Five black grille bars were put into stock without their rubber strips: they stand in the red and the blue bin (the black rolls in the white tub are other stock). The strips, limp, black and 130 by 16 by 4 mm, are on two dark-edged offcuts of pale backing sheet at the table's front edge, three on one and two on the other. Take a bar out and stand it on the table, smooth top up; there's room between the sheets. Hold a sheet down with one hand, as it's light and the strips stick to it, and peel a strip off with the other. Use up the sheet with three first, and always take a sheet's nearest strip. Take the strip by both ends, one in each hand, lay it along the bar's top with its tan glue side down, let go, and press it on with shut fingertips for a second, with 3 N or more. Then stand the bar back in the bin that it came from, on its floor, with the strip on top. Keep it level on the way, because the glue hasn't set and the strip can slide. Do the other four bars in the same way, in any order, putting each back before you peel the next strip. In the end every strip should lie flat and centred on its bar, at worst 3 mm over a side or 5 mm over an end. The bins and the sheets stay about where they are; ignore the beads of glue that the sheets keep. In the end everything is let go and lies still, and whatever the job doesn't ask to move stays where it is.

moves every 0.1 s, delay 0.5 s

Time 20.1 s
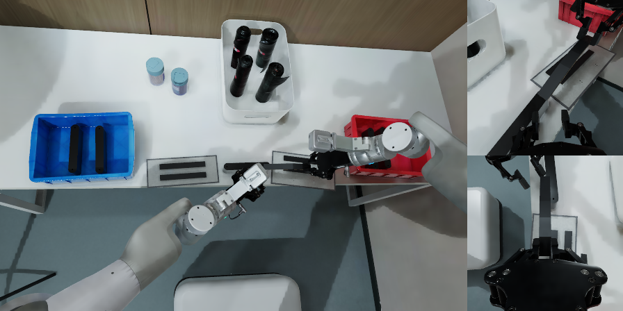C571 R572696308453588500500500400015e640606244 L542705303571549551559498419031e449633220

R473503503 L476489513502518501500
R479503502500498500500 L484490513502513500500
R490502501 L494492509502507500500
R496502499 L502493508
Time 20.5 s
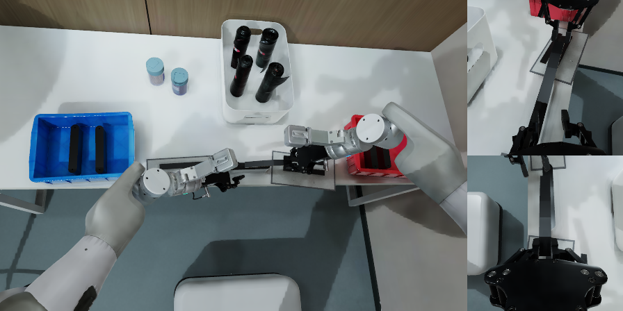C571 R559697311453588498505500400015e629608248 L528702305584549523528498404031e452628225

R501502500 L503494504
R501502499 L503495503
R501502499 L503495503
R501502499 L503495503
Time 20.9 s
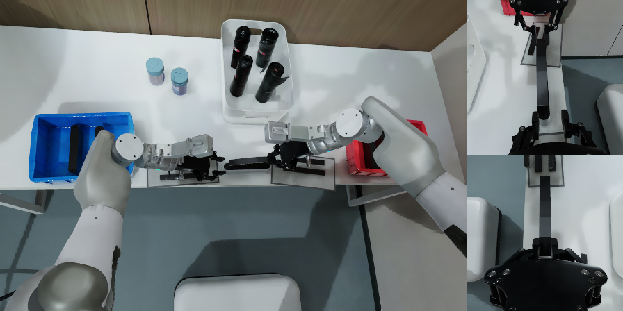C571 R551697312452588497507500400015e622610250 L519701307586550507509498400031e462629233

R501502500 L502496502
L501498502
hold
hold
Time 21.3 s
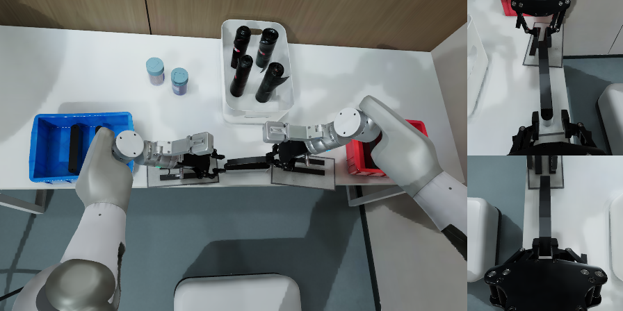C571 R551697312452588496508500400015e621610250 L520700308586550506508499400031e464629234

hold
hold
L507502501
L515504502
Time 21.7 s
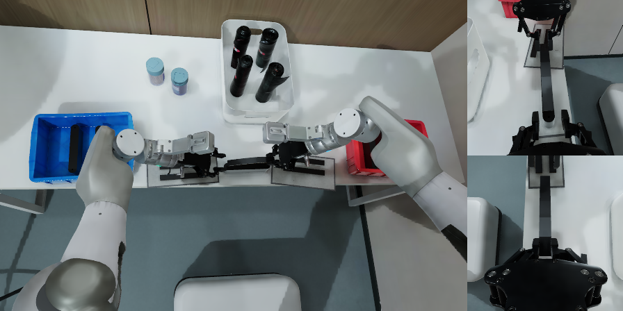C571 R551697312453588496508500400015e621610250 L520699309586550507508500400031e464629234

L517504502
L515504500
L508504500499499500480
L503503498499500500480
L500502498500500500486
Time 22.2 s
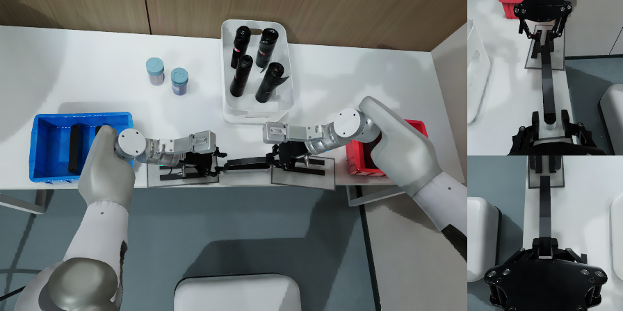C571 R551697312453588496508500400015e621610250 L522699309586550507508500400031e465629235

L499502499
L499502499
L499502499
L499502499499500500506
